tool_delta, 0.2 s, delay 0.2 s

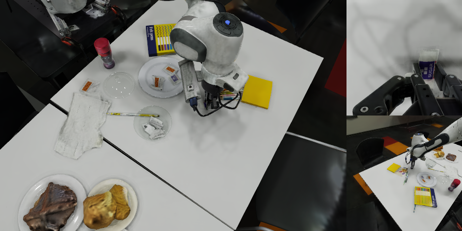R 125 702 415, 0 100 0, -10 0 99, 25. Camera 716, 0 89 46, 100 0 0

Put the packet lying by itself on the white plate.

R503500457500501500486
